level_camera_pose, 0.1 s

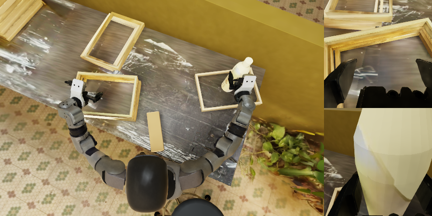R 329 742 402, -2 19 98, 100 2 1, 58. L -320 771 333, 31 62 72, 93 -3 -36, 81. Camera 917, -1 95 31, 100 1 0
R582685351498519598600502501058 L420693333531562572593497464081

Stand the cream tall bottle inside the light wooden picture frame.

R583689351498518598600502501018
